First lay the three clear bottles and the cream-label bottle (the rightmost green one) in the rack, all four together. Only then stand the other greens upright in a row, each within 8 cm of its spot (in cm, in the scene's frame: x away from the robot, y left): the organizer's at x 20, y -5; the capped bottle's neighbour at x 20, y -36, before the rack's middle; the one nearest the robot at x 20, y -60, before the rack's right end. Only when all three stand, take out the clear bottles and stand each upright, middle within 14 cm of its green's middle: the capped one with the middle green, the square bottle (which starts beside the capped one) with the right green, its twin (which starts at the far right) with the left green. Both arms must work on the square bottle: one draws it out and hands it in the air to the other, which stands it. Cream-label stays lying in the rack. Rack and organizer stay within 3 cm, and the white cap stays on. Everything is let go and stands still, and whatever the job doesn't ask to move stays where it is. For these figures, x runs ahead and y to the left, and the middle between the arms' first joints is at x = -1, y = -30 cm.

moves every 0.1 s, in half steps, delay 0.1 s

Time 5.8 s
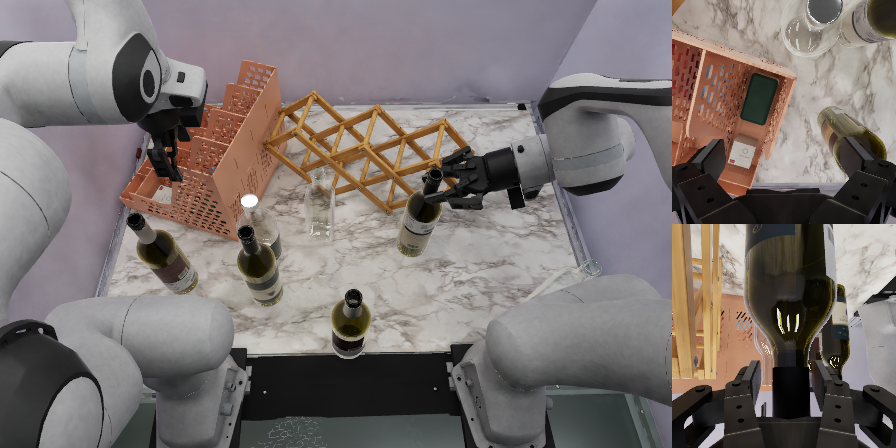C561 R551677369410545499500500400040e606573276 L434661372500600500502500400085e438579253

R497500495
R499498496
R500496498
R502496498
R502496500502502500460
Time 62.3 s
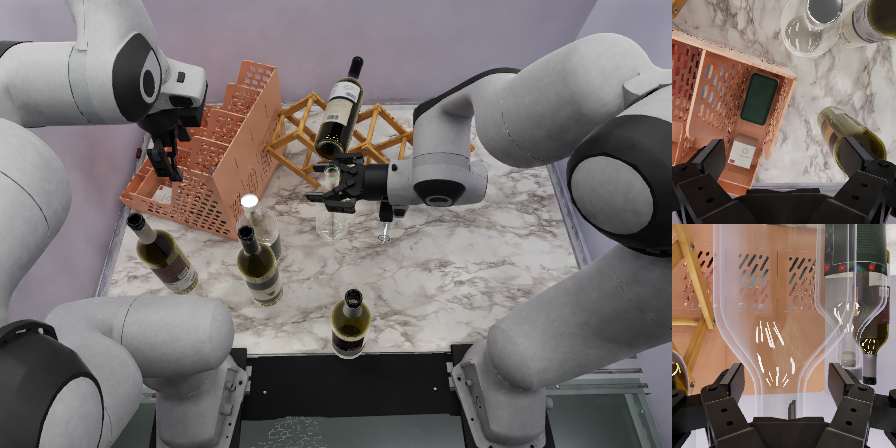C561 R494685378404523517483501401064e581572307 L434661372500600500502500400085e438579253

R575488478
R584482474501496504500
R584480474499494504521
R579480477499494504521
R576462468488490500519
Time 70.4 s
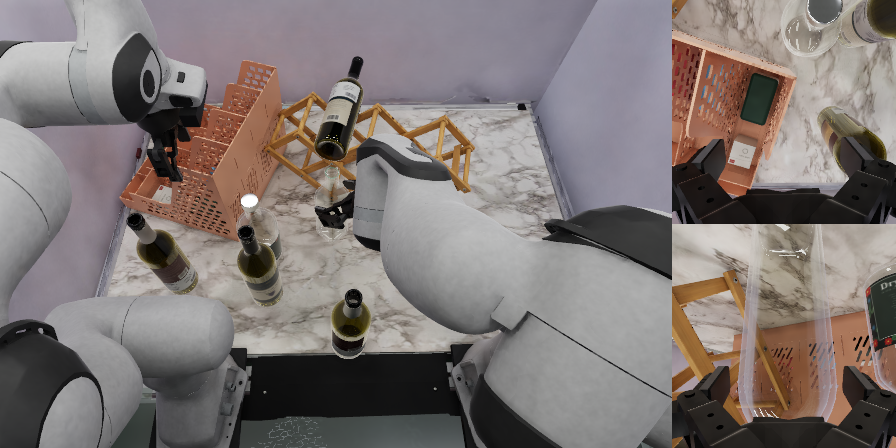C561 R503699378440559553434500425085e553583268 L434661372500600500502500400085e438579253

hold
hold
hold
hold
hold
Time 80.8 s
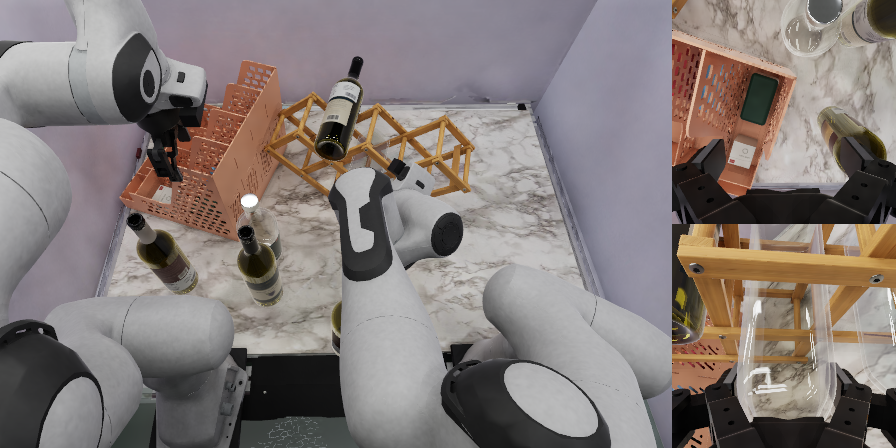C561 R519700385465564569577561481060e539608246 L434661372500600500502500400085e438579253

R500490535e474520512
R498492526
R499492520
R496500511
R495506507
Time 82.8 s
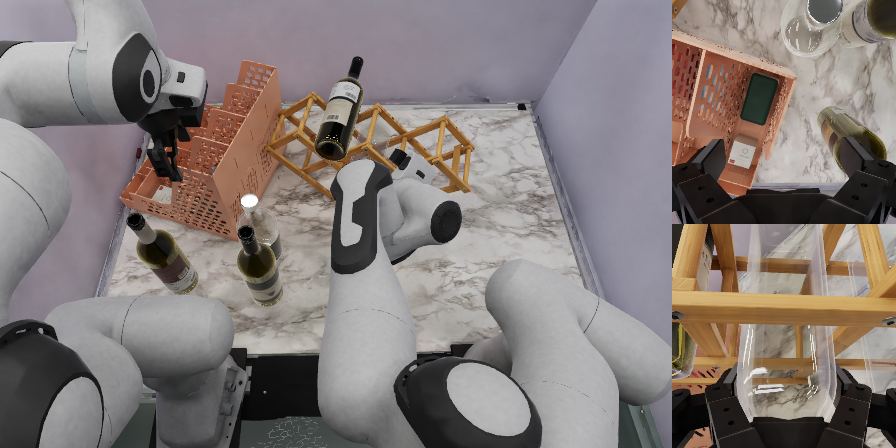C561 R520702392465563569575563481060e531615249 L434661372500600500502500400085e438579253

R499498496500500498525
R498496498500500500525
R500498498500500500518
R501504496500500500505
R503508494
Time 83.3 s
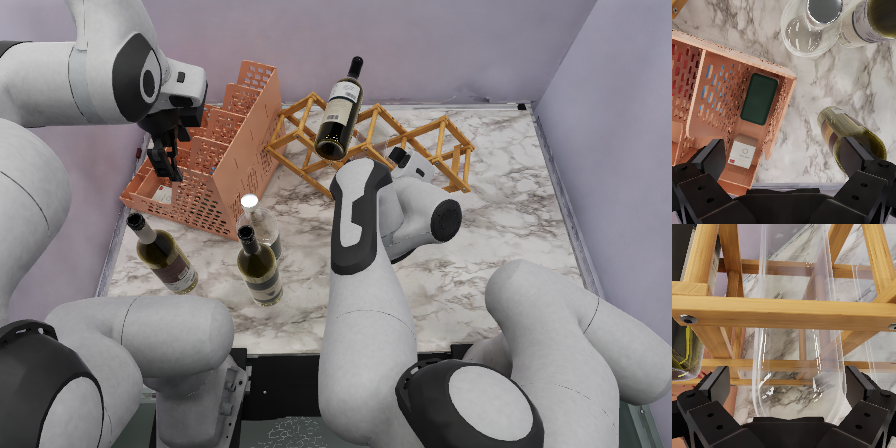C561 R519700392465562570575563482085e531616248 L434661372500600500502500400085e438579253

R503508494
R503508494
R505508495
R505508495
R505508497
R505506497
R508492487
R514480478
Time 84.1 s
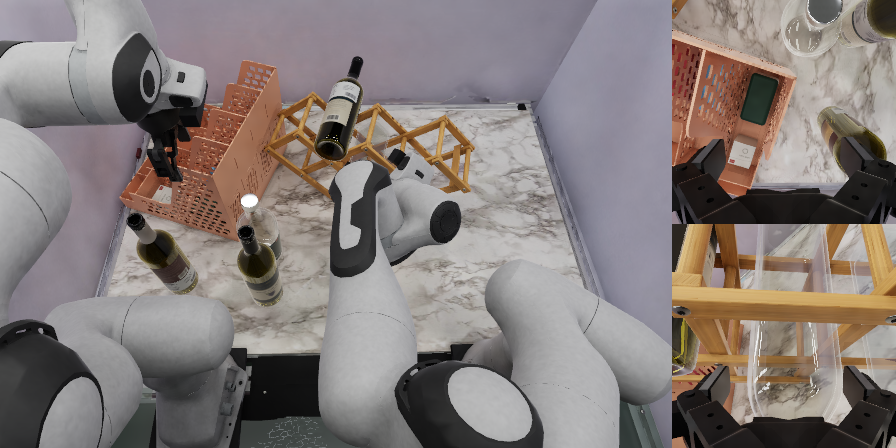C561 R520701391465563569576562482085e532615247 L434661372500600500502500400085e438579253

R522458453
R530436432
R531436426493498503500
R529448424487498506500
R520476441472502511475
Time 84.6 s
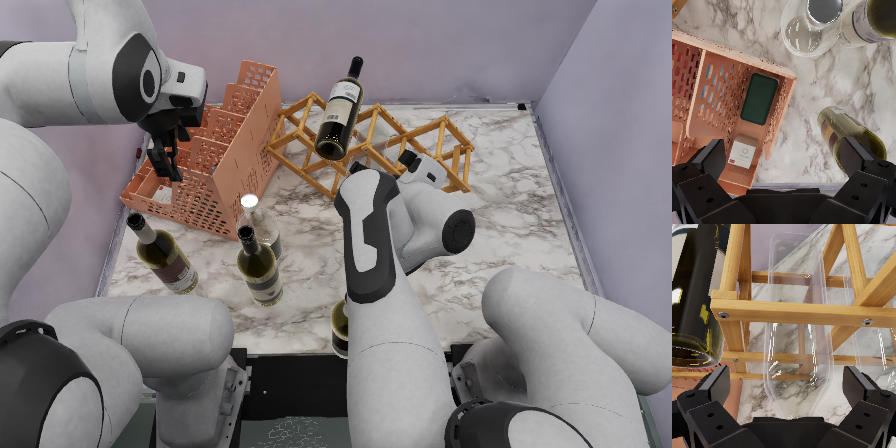C561 R524691385466561572576563483085e542612240 L434661372500600500502500400085e438579253

R513498460461506516475
R502510474450508520478
R497516483445510523493
R489516484443512525500
R483516481443512527500
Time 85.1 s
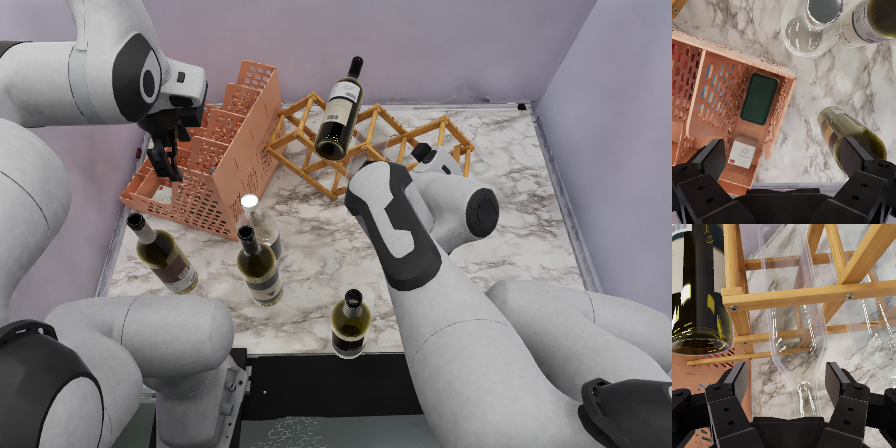C561 R525686378462570561568565467060e559596242 L434661372500600500502500400085e438579253

R471514479443510525500e590398613
R465510478445510525500e574424592
R459506479447510525500
R453500480449510526500
R446494485449510526500
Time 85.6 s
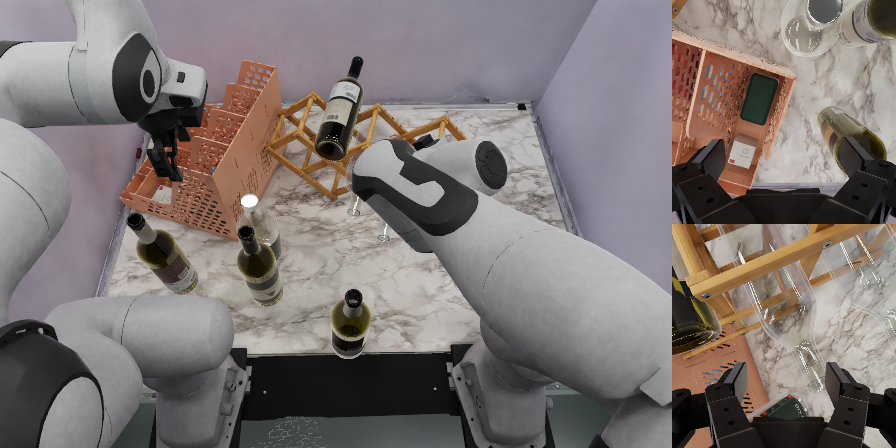C561 R521686374455580540555560441060e573581255 L434661372500600500502500400085e438579253

R442488486451510526500
R437486489451510526500
R433486491449510526500
R428486492449510528500
R426486493449510528500
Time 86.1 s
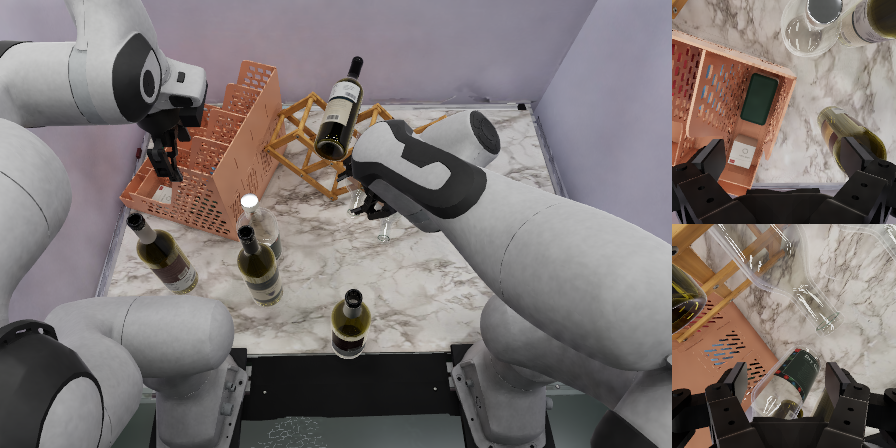C561 R510683368445581520541547422060e575579258 L434661372500600500502500400085e438579253

R421488497449510528500
R419488498449510528500
R413488499449510528500
R409486501448510530500
R406486504450510532500
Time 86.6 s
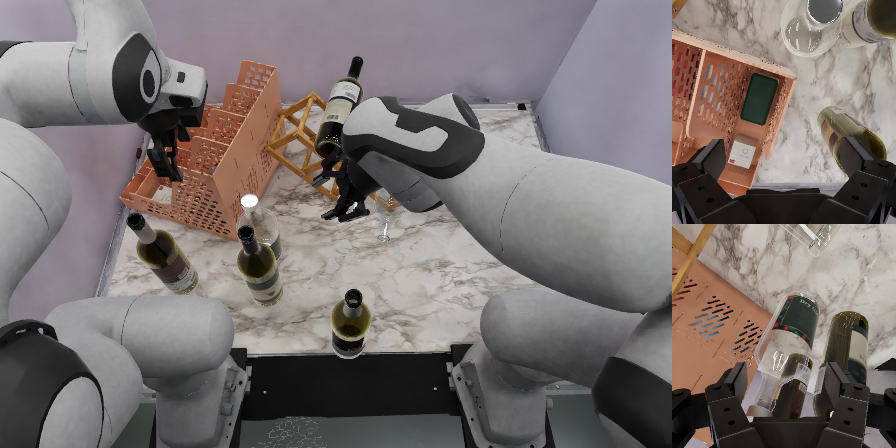C561 R497681363434575502529527408060e575575268 L434661372500600500502500400085e438579253

R407486508454510531500
R423490513463510528500
R430494516467508525500
R438498516474506522500
R445498515476504520500
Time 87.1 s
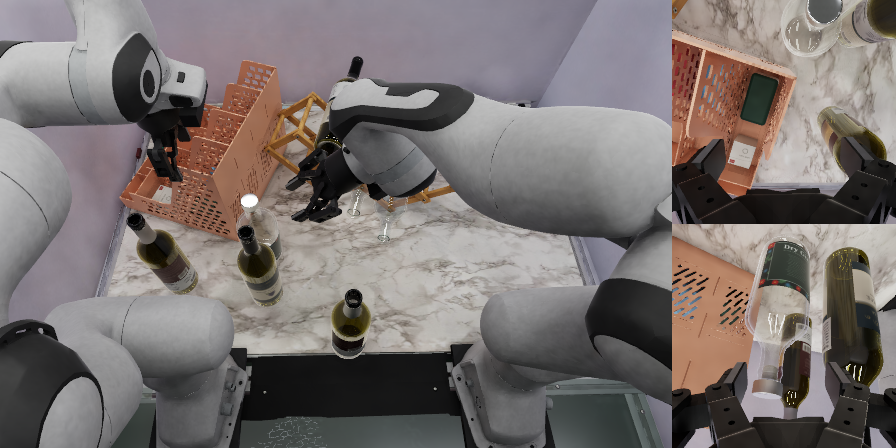C561 R484679361425565490521509403060e575572281 L434661372500600500502500400085e438579253

R451498516481504517500
R457496517483504515500
R464494520487504514500
R470498523492504513500
R473502526494502511500
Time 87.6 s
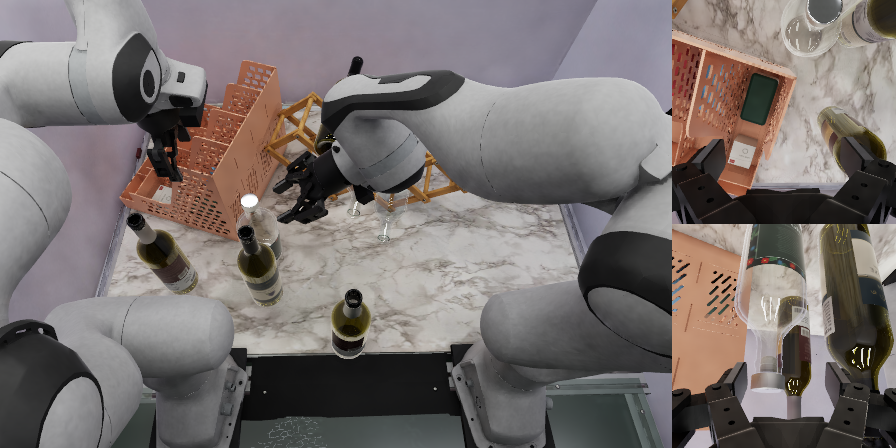C561 R478680360422560485519501402060e575572289 L434661372500600500502500400085e438579253

R475508528496502511500
R477510529498502512500
R480508531498502510500
R485506530501502508500
R487504530503502509500
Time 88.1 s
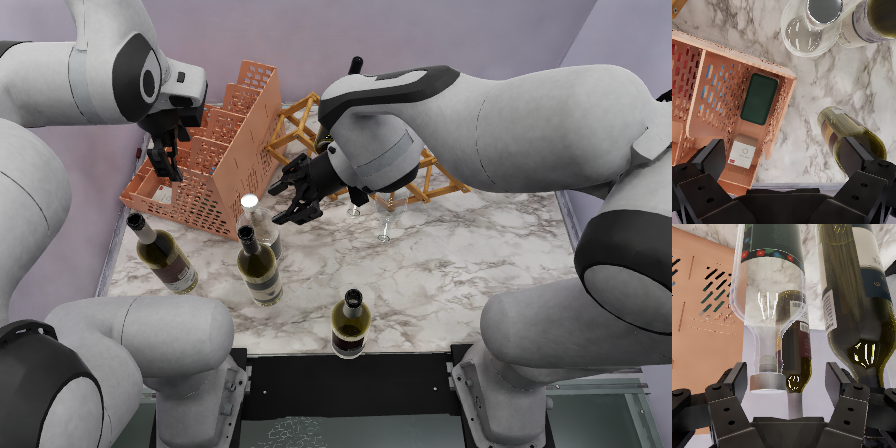C561 R475681360420558483519498402060e575572293 L434661372500600500502500400085e438579253

R489502531503500509500
R491502529503500507500
R491502527503500507500
R496502522
R499502516
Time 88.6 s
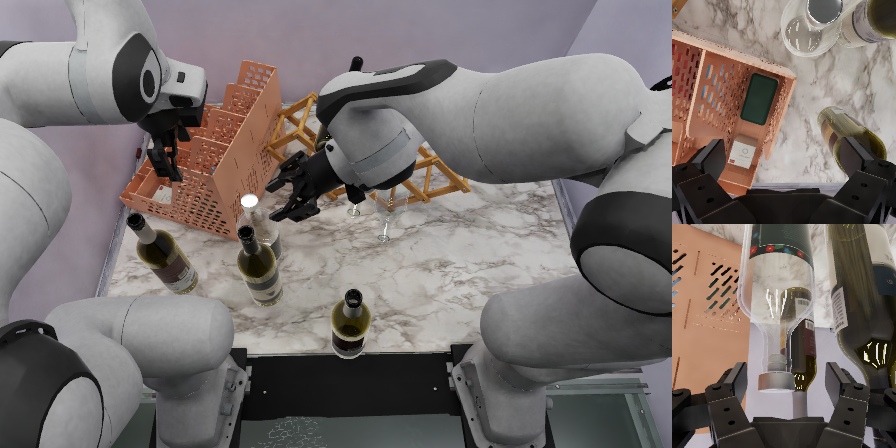C561 R473681363419556484519500402060e575572297 L434661372500600500502500400085e438579253

R503502507
R502498500
R501496496
R501494494
R501496494
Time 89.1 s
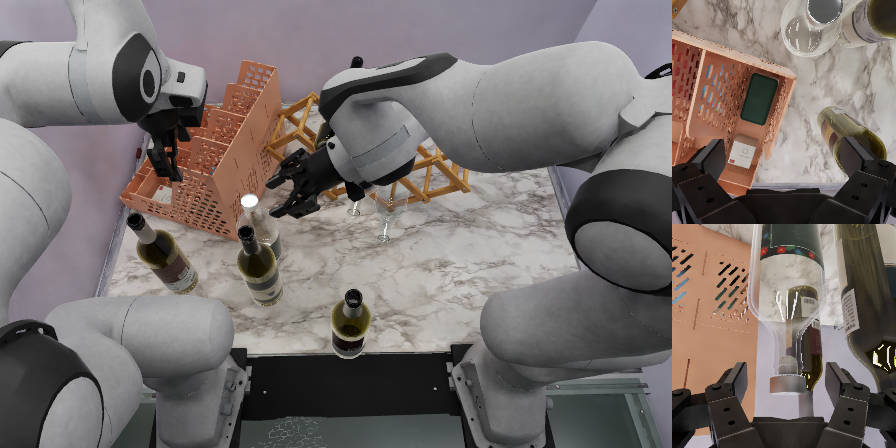C561 R473681364418555484519500402060e575572300 L434661372500600500502500400085e438579253

R501496492
R503496492
R503496492
R503496494
R503496494
R503498494
R503500492
R503502492
R505504495
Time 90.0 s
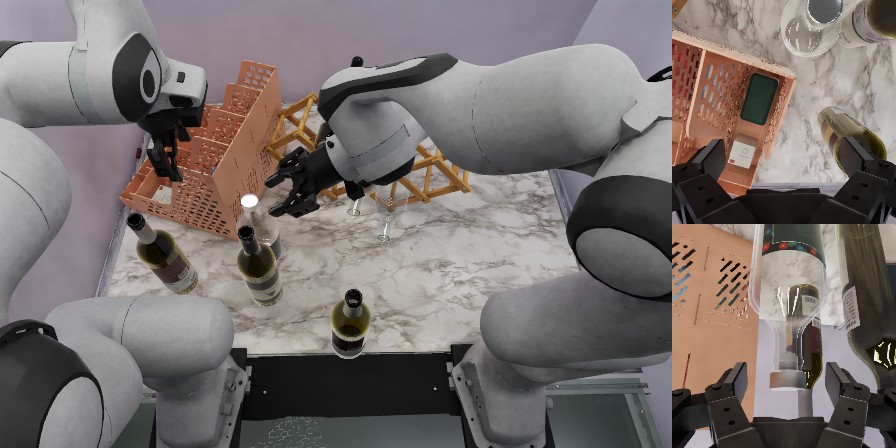C561 R473680364418555484519501402060e575572299 L434661372500600500502500400085e438579253

R503502496
hold
hold
hold
hold
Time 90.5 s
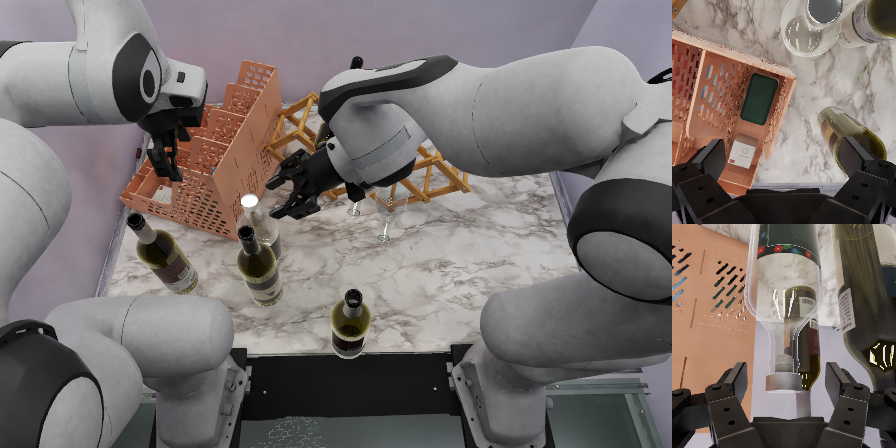C561 R474681363418556484519500402060e575572298 L434661372500600500502500400085e438579253

R492506499
R482512497
R466524494
R452536494
R442546496
R433550501
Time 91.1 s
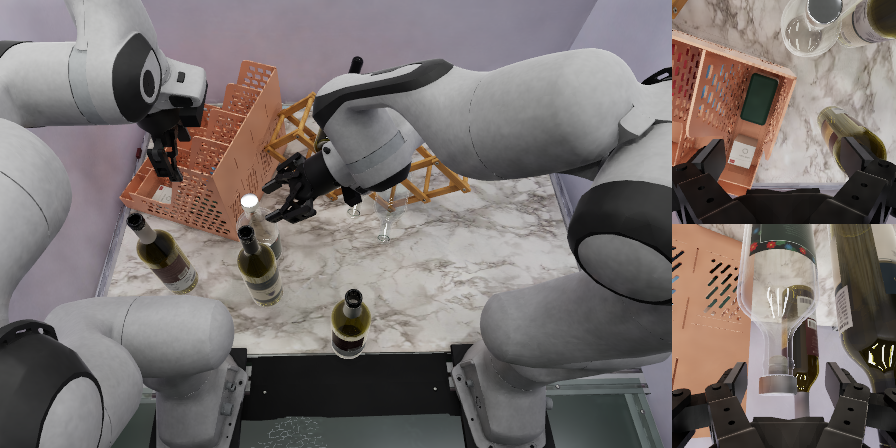C561 R471682361419556484518499402060e575572299 L434661372500600500502500400085e438579253

R434546507
R441540514
R454530519499500504482
R468522521501500504482
R477516518501500504485
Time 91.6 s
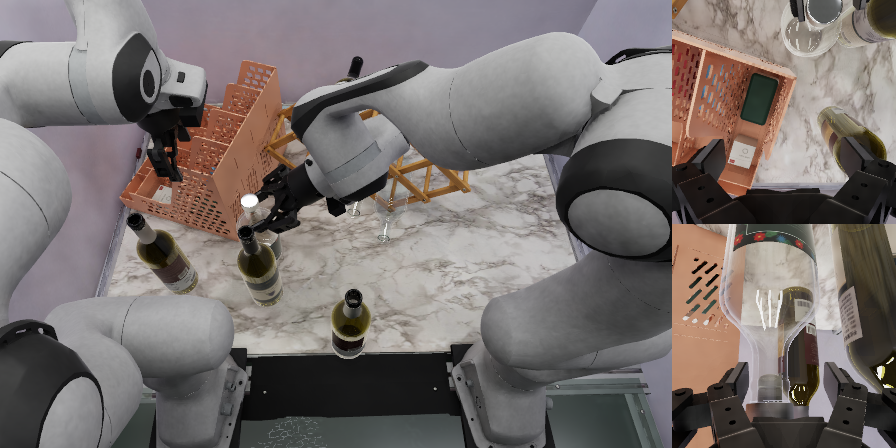C561 R464687359419557484518498402050e573574309 L434661372500600500502500400085e438579253

R481512515
R484512513
R484510513
R484512511
R486510508
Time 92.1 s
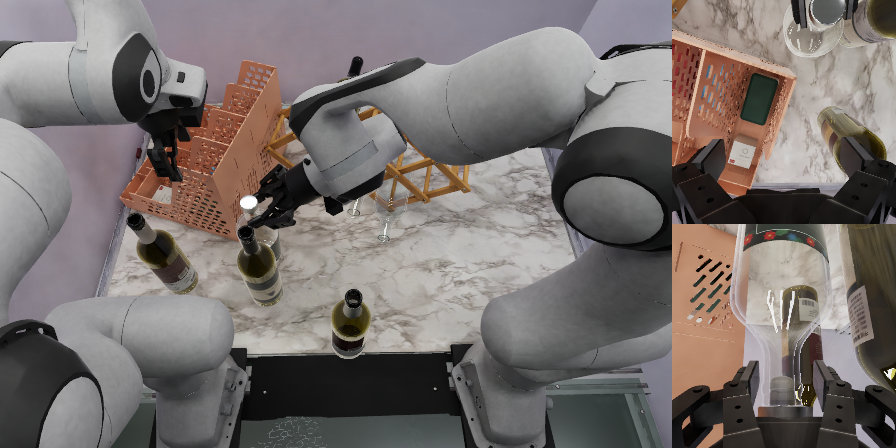C561 R463688361419556484518499402042e573575312 L434661372500600500502500400085e438579253

R491510505
R496506501
R500502500500500500460
R502498500502500500460
R504494499502500498461
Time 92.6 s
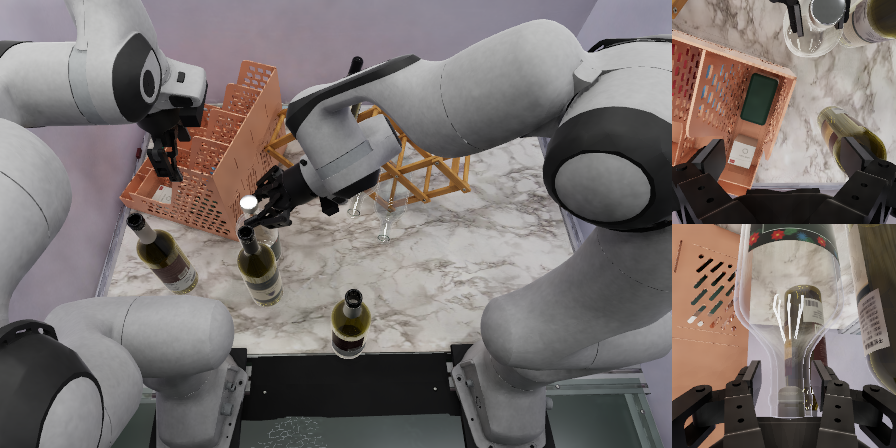C561 R461690362418555484519499402034e573576317 L434661372500600500502500400085e438579253

R504494499500502498470
R504494499500502498470
R504494499500502498470
R504494499
R504494499
R504494499
R504494499
R504482499
R505470497
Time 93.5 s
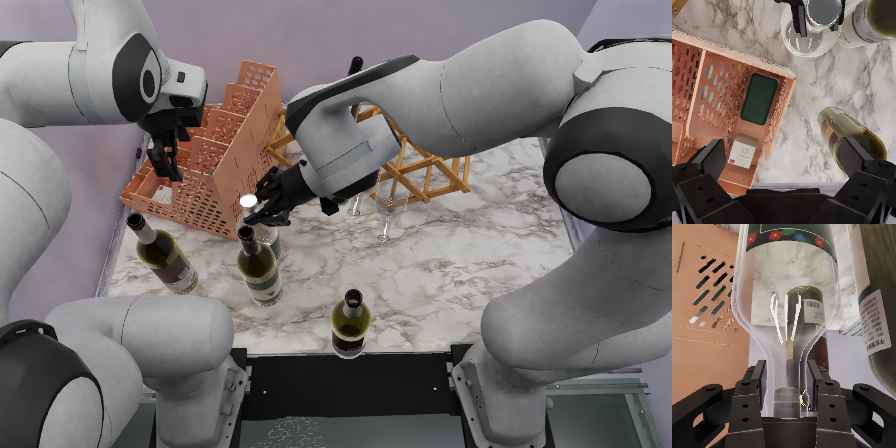C561 R461690362418556485518499402030e573576316 L434661372500600500502500400085e438579253

R503442496
R501418496
R499418492
R504428490502494502490
R508454489500492500490
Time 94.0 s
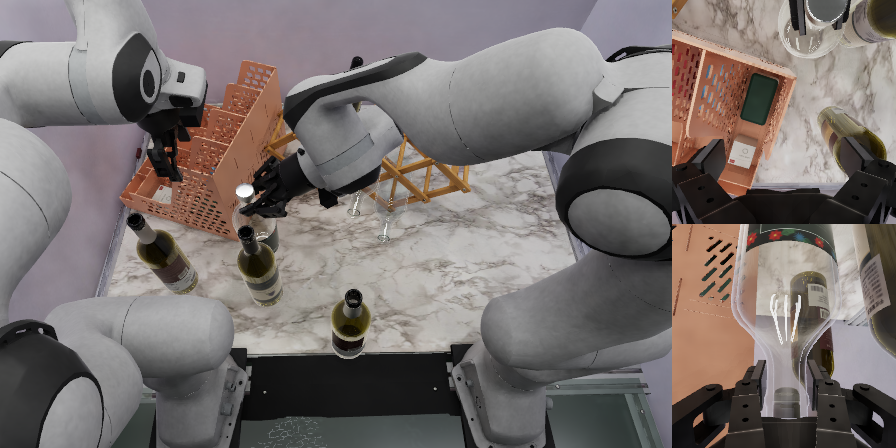C561 R460681363418555487515499401030e573574308 L434661372500600500502500400085e438579253

R510478491500492500490
R509492493498492500490
R507496497496494499490
R505496497496494501490
R504494499498492502490
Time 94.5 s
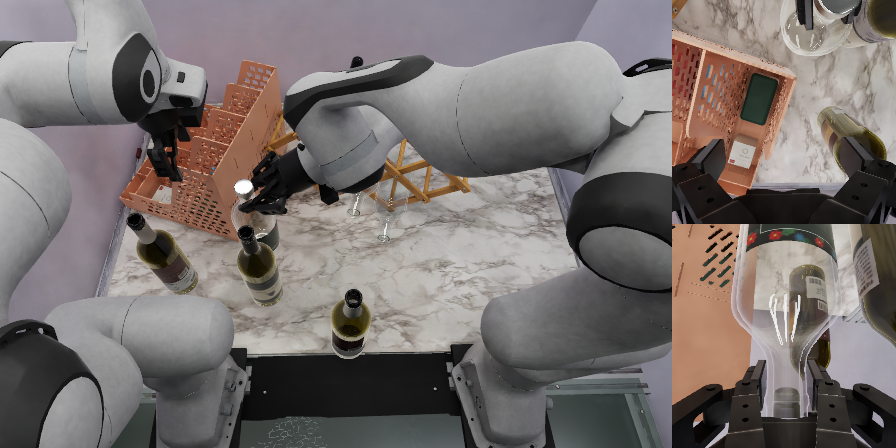C561 R461678361418556487516500401030e574573302 L434661372500600500502500400085e438579253

R504492501498494502490
R503494505
R501494504
R498494502
R496494501
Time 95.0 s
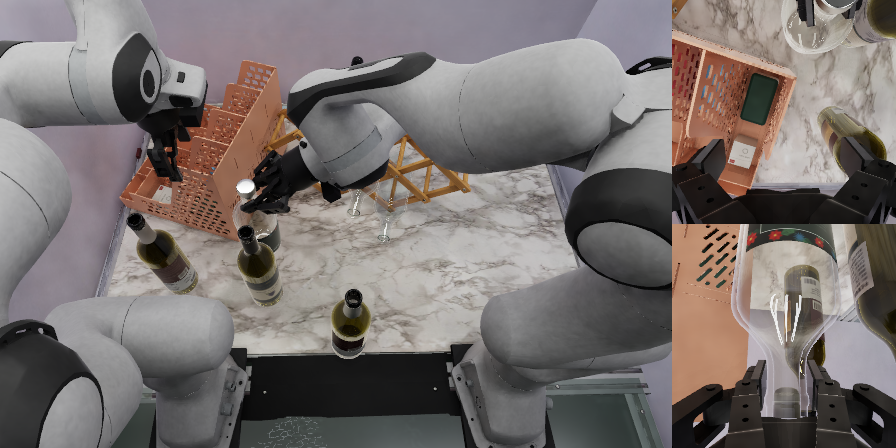C561 R462677361418556484518499402030e574572302 L434661372500600500502500400085e438579253

R496496499
R496496501
R496498501
hold
hold
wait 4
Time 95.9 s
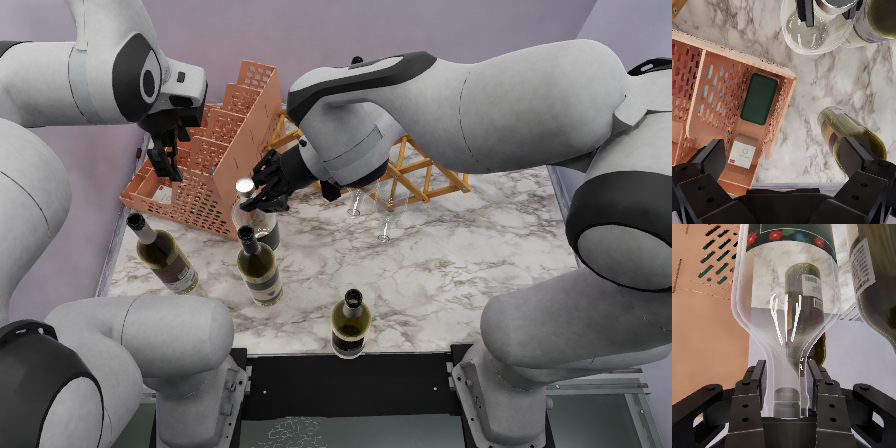C561 R462676362418555484518499402030e574572301 L434661372500600500502500400085e438579253

R511494504
R523484508
R546470516496500499490
R567456526494502501490
R586450531480506501490
R596450531468508499490
R600454529460510499490
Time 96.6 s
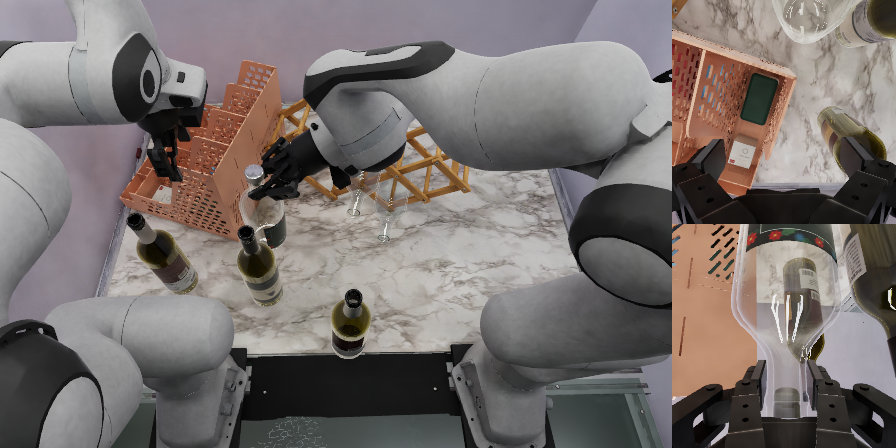C561 R468670365418553480519493402030e575572297 L434661372500600500502500400085e438579253

R598458531456510498490
R579468524464510500490
R576470527465508502490
R574468529465508502490
R572466529465508502490
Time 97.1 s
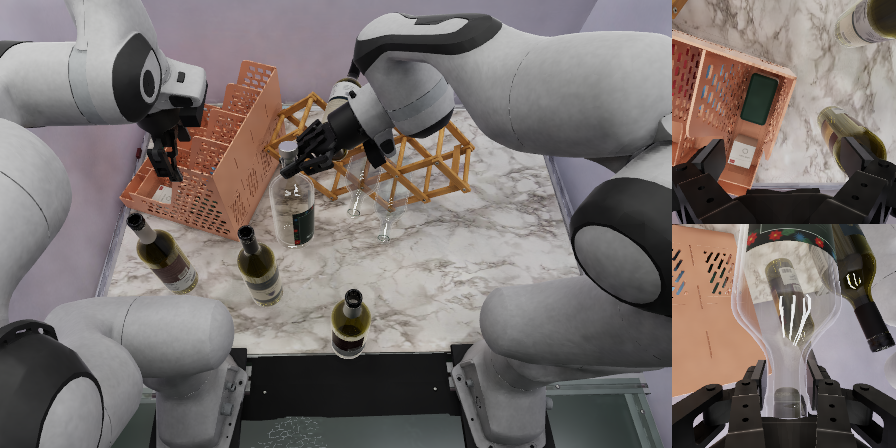C561 R483663371417549472514469406030e578571294 L434661372500600500502500400085e438579253

R575460537463508504490
R576456543463508504490
R575458547462508506490
R576462554462508506490
R575466558460508507490
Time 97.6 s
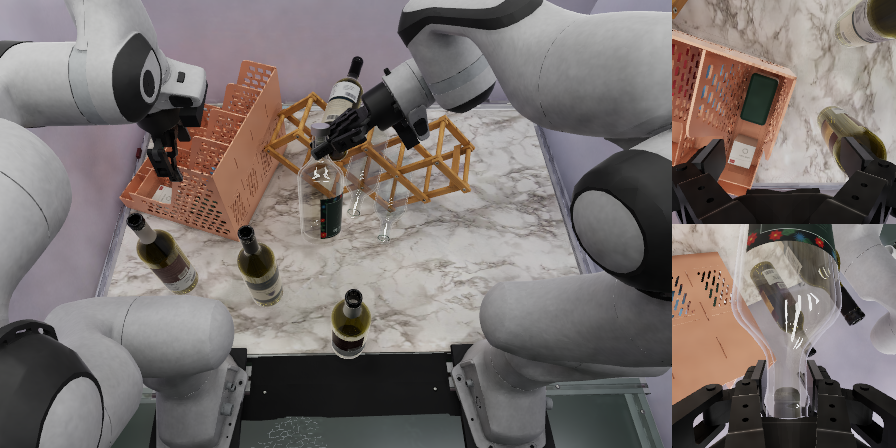C561 R498656377416543467508450414030e580571297 L434661372500600500502500400085e438579253

R575470561458506509490
R550480549468504511490
R552484553468504511490
R553486556466504510490
R563484561462504510490
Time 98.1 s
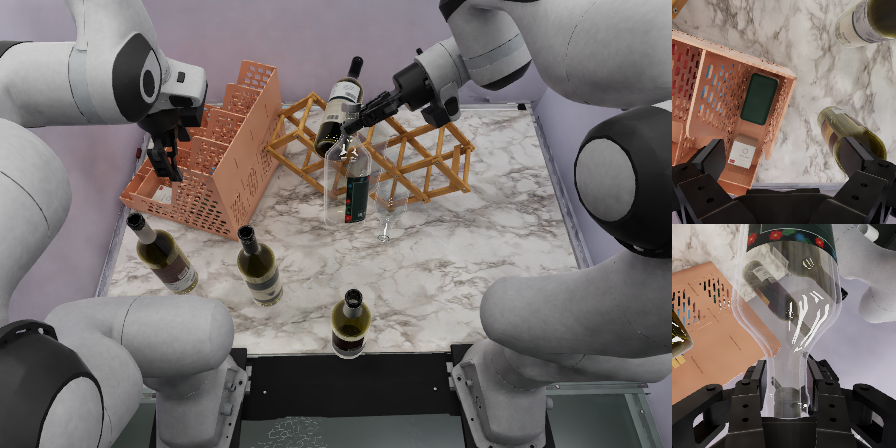C561 R511652385414536464504435424030e584572305 L434661372500600500502500400085e438579253

R552484553470504509490
R555488560468504511490
R556492562466504510490
R562492567462504510490
R549494557470504511490
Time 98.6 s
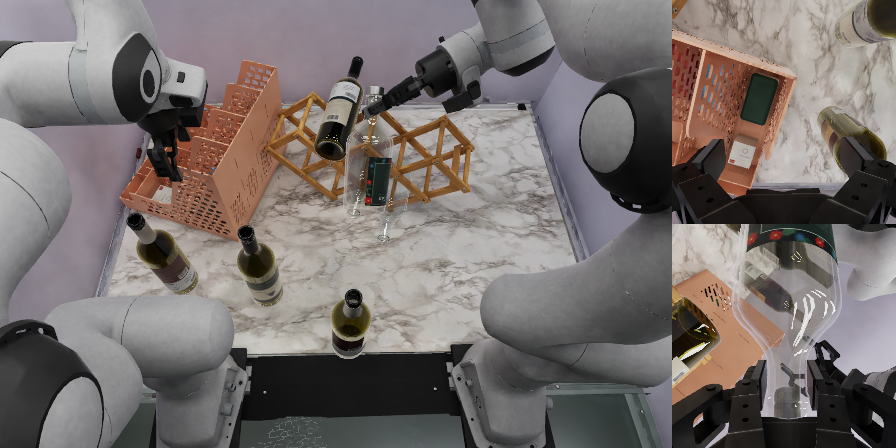C561 R522650394413530461502422437030e589574315 L434661372500600500502500400085e438579253

R550500563470504511490
R552504566468504511490
R557506573464504510490
R546504561470502511490
R546512565467504513490
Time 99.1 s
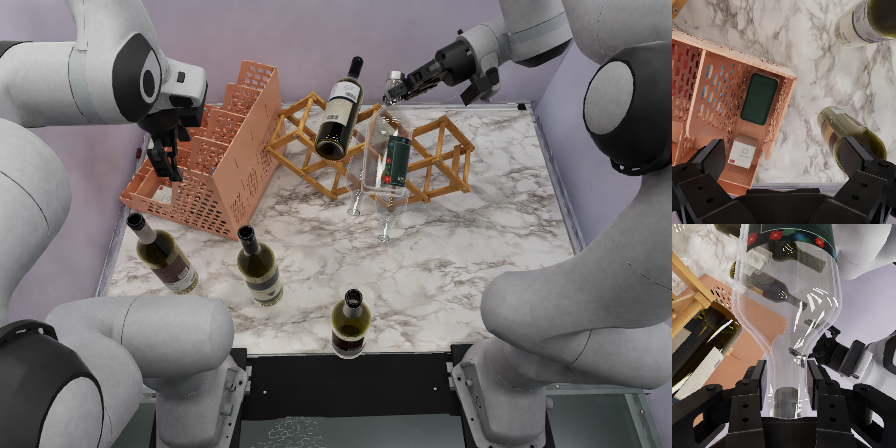C561 R532651404411523461500413451030e596578326 L434661372500600500502500400085e438579253

R545520569465504512490
R548524575463504512490
R538520561470502511490
R537526567469502513490
R535532571467504513490
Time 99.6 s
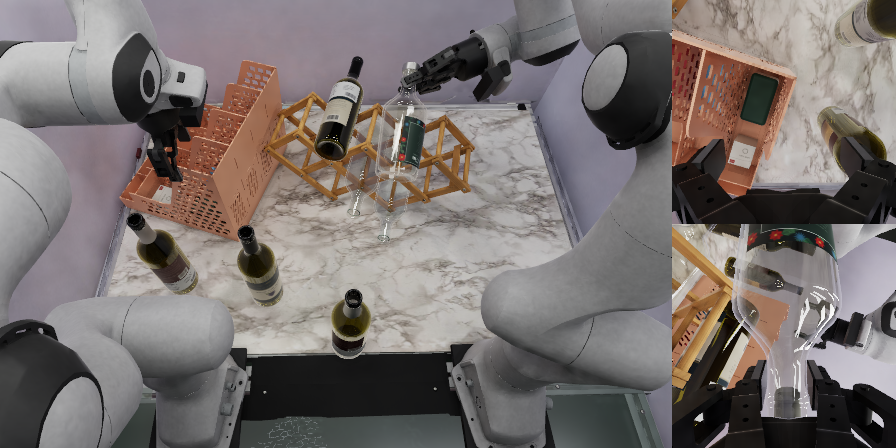C561 R541655416409515462499406466030e602586337 L434661372500600500502500400085e438579253

R534536573465504512490
R528530562469504513490
R523530555471504513490
R516526547473504514490e517564558
R511522542475504514490e512558551
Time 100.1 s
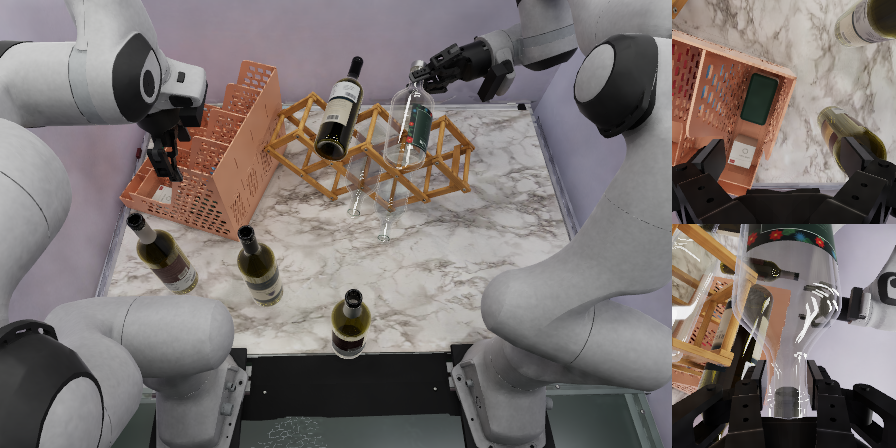C561 R547662426407508463499402482030e607595348 L434661372500600500502500400085e438579253

R505516539477504514490
R500512536480504513490
R494506534484504513490
R491504529485504514490
R489504527487504514490
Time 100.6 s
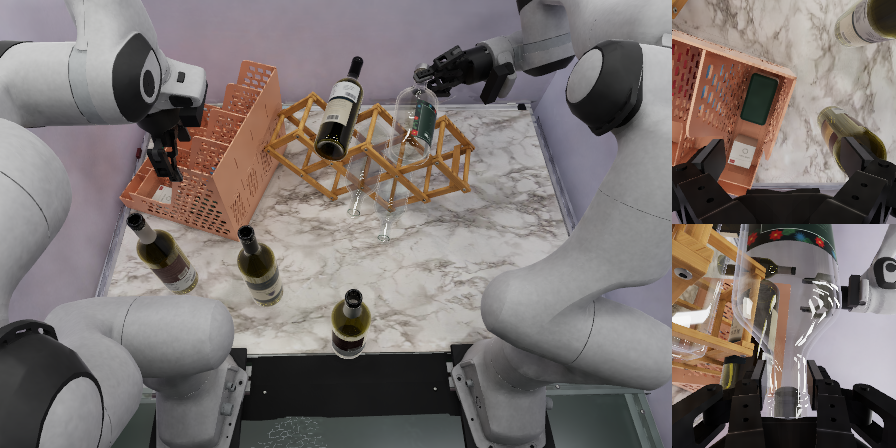C561 R550666430407504464499400491030e609601353 L434661372500600500502500400085e438579253

R489504527489504514490
R490506525489504514490
R490502523491504515490
R491498519492502513490
R489494514492502513490
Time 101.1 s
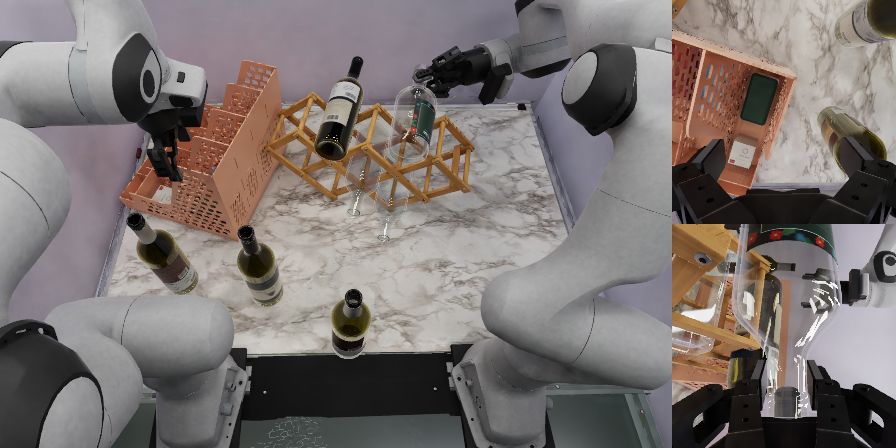C561 R550669433407503464499400493030e610604355 L434661372500600500502500400085e438579253

R490492512492502513490
R488492510494502513490
R488492510494504513490
R490496510494502511490
R495500507497502508490
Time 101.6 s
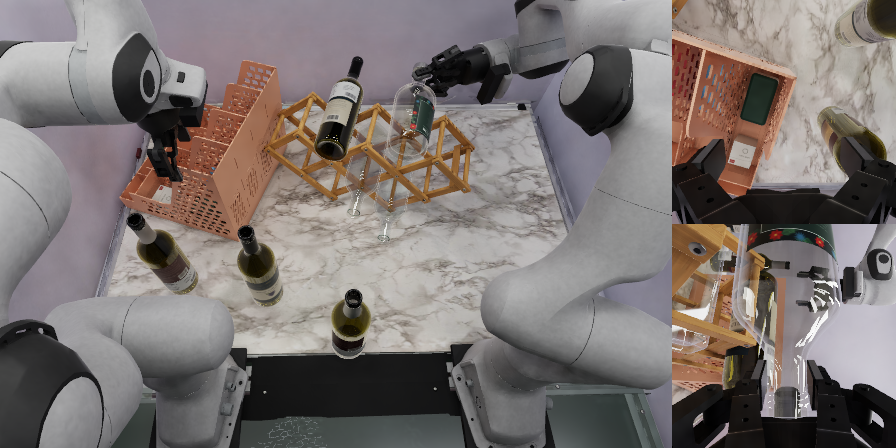C561 R549668434406499465502400495030e610606356 L434661372500600500502500400085e438579253

R497500506
hold
R502496500
R502494498
R500496498
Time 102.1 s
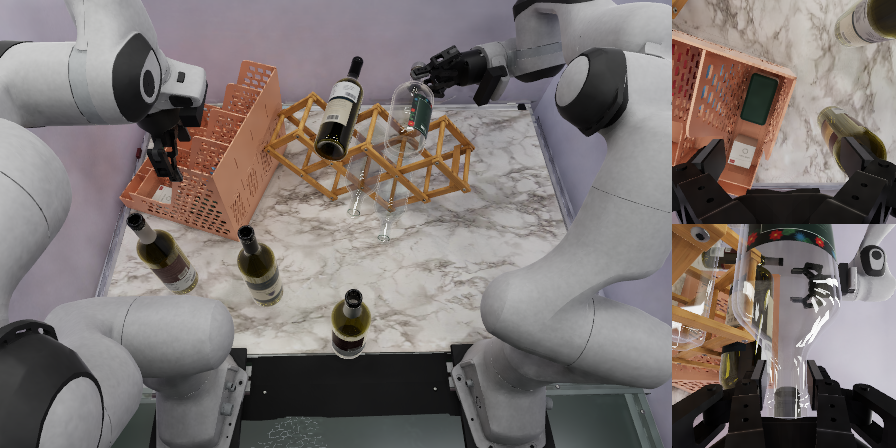C561 R549668435406496465505400497030e610608358 L434661372500600500502500400085e438579253

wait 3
R501510496
R498522498
R498534498
R498542498
R498546498
R498546498
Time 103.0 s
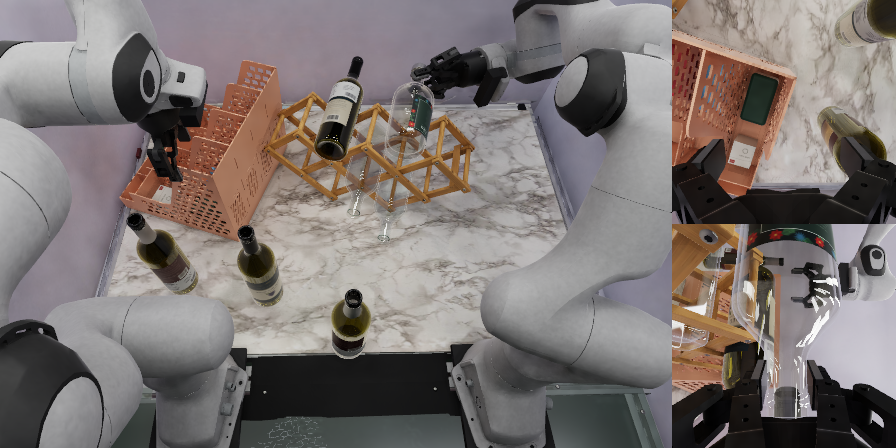C561 R549670435406496465506400498030e610608358 L434661372500600500502500400085e438579253

R498538500
R498536500
R498536502
R498538502505500497490
R498538502505500497490
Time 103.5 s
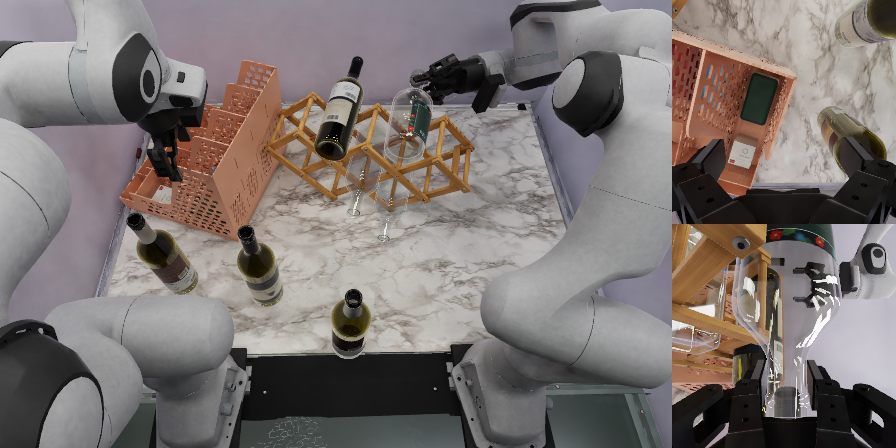C561 R549673434406494466506400500030e610610359 L434661372500600500502500400085e438579253

R498534502507500497490
R498528502507500497490
R498524502507498497490
R498522502507498497490
R498520502507498497490
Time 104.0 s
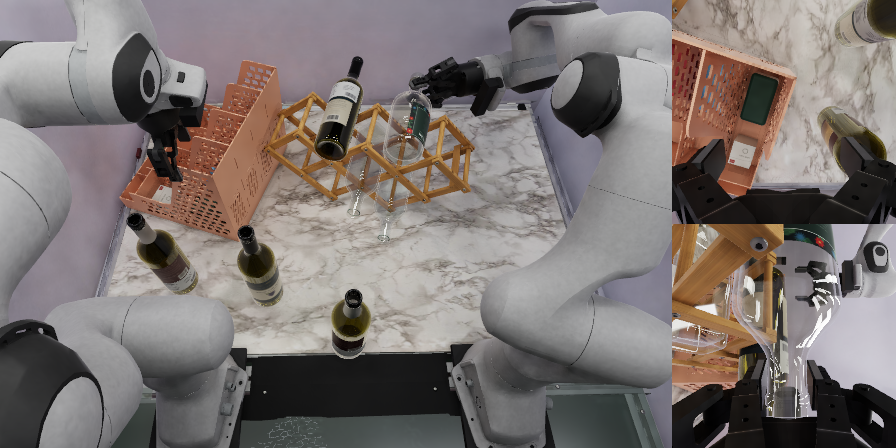C561 R549675435406494466506400500030e610611360 L434661372500600500502500400085e438579253

R498520500507498497490
R500516500505498497490
R500510498
hold
hold
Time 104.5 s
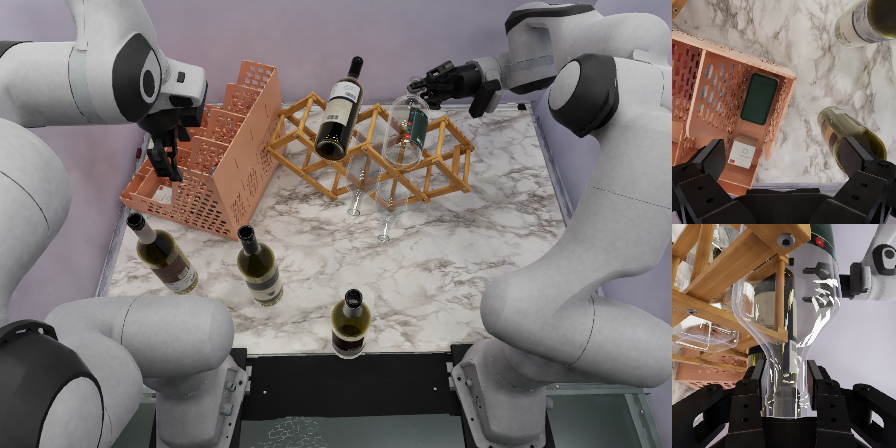C561 R548678435406496465505400497030e610612360 L434661372500600500502500400085e438579253

hold
hold
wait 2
R500498498500500500530
R500498498500500500530
R500498498500500500530
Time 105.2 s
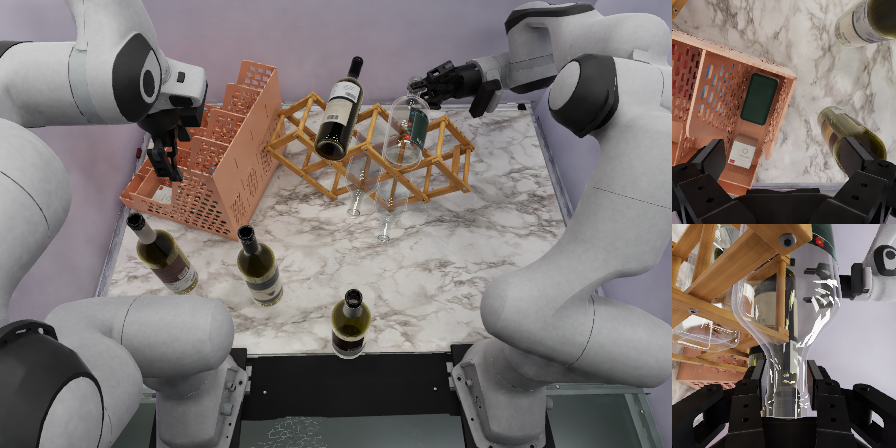C561 R549678435406497465505400497034e610612360 L434661372500600500502500400085e438579253

R500498500500500500522
R500502500500502500509
hold
hold
hold
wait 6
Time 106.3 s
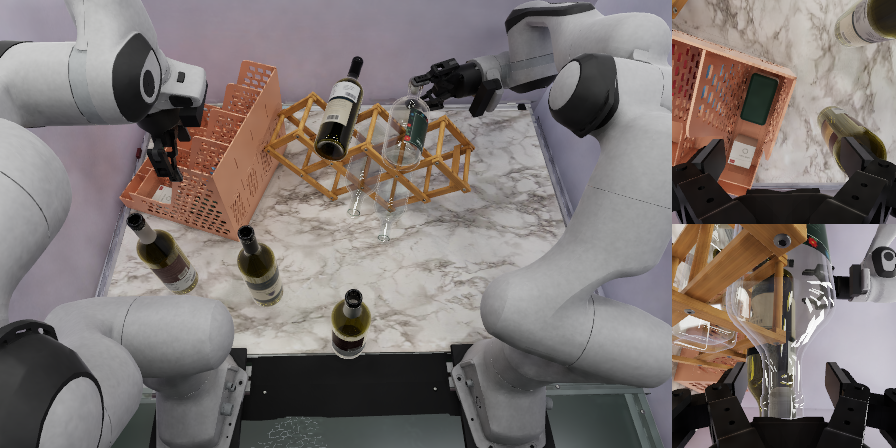C561 R548678435406496465505400497060e610612360 L434661372500600500502500400085e438579253

R515502507
R531500511
R555500522
R578500532
R582502532
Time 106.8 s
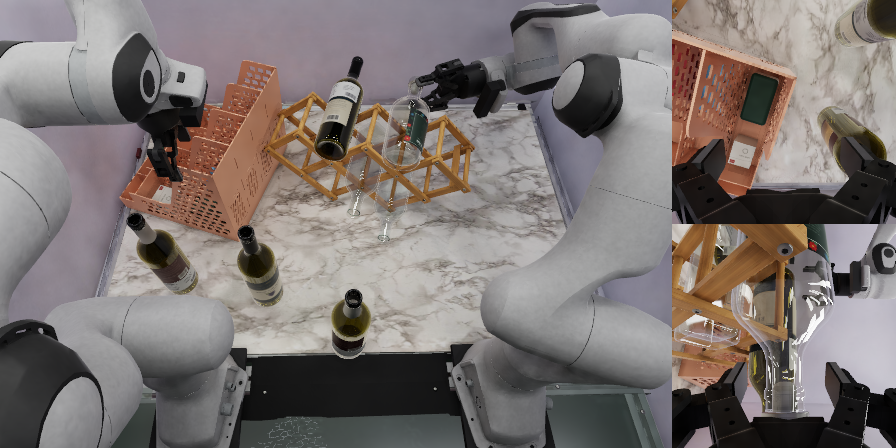C561 R553678436405497468504400497060e612613360 L434661372500600500502500400085e438579253

R576502527500492498500
R566504519499488494500
R539490497499480482500
R516472476501472470500
R500454453502470462500
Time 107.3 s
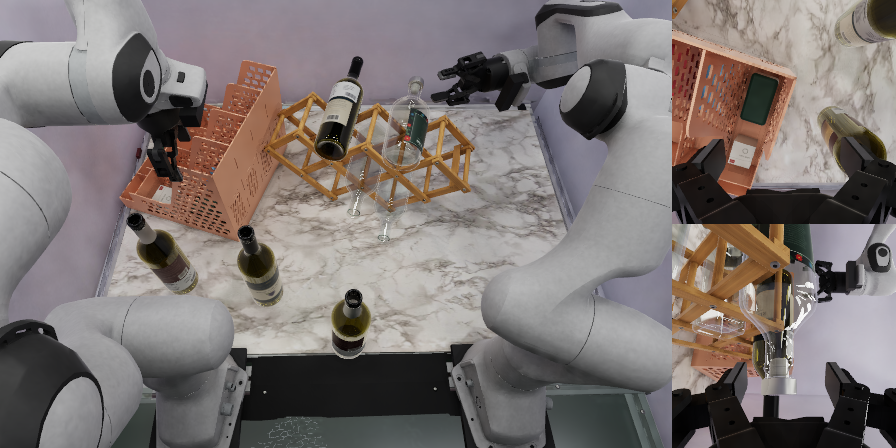C561 R564677439406500467501400498060e615615360 L434661372500600500502500400085e438579253

R486438439503470458500
R483434434503474460500
R481436422503478460500
R483442412502480462500
R482448404502482464500
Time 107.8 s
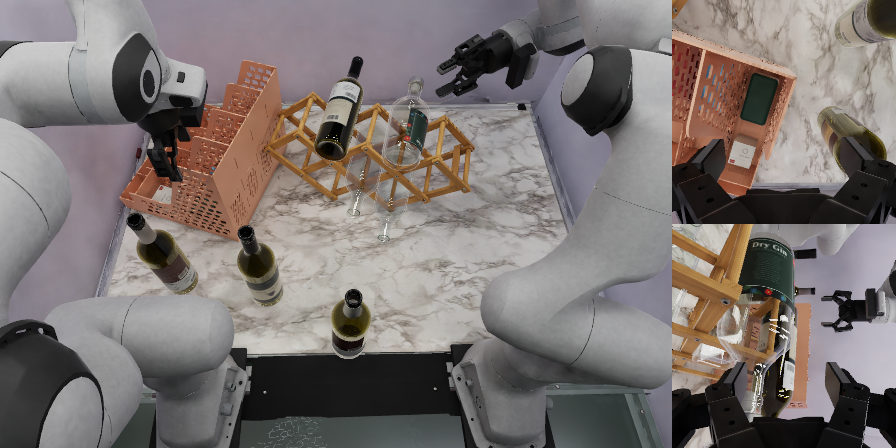C561 R562666431413520454481402494060e610604355 L434661372500600500502500400085e438579253

R488466425501488472500
R485468424503490472500
R483472424503490472500
R480470415503488468500
R483476432502490474500
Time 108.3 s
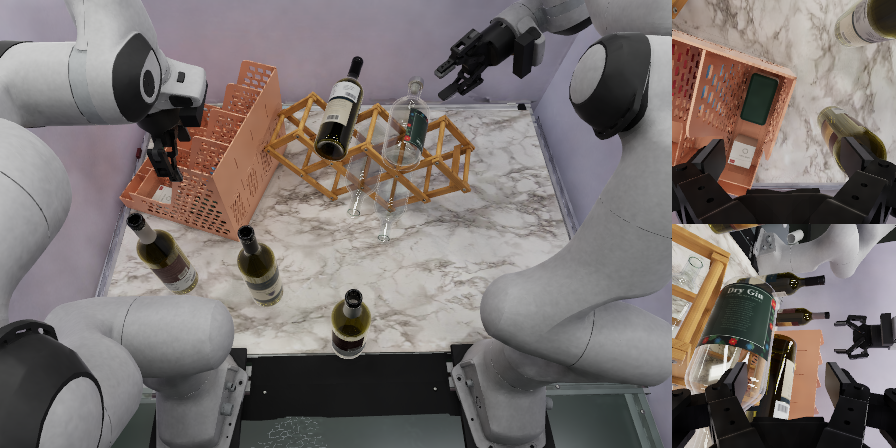C561 R559657418421533448467406491060e603591344 L434661372500600500502500400085e438579253

R478474427505490472500
R477474423505490470500
R474474414505490468500
R480480430506492475500
R476480425506492475500
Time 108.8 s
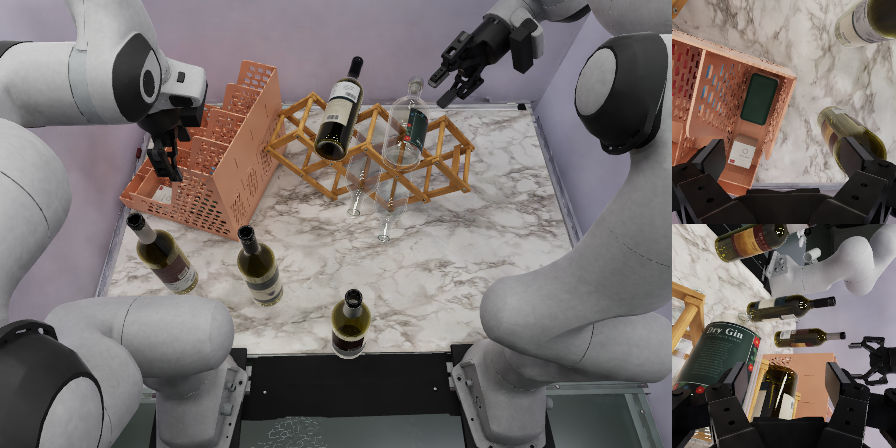C561 R554651405430544444455412488060e597581332 L434661372500600500502500400085e438579253

R475482421507492473500
R472482412507490469500
R477486431506492475500
R474486427507492473500
R473488422507492473500
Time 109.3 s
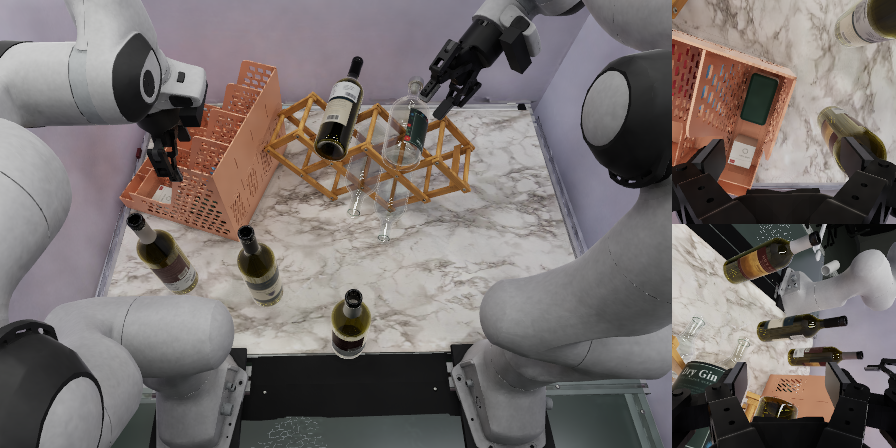C561 R549647392439554442444419484060e592575318 L434661372500600500502500400085e438579253

R470490414507492471500
R475492431506492475500
R474494429508492475500 L500500500500496502475
R472496424509492473500 L498498500497494504475
R468496415509492471500 L498498500497492506478
